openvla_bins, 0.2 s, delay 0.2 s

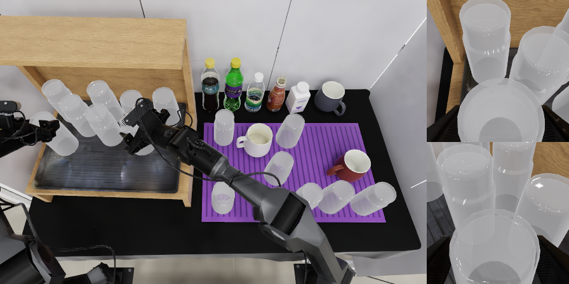R -215 -44 732, -71 -22 67, 58 -72 38, 66. L -449 -47 715, 7 -34 94, 100 3 -6, 60. Camera 865, -1 -46 -89

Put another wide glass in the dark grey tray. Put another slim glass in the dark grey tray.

125 128 128 128 127 128 64 127 126 129 128 128 127 47
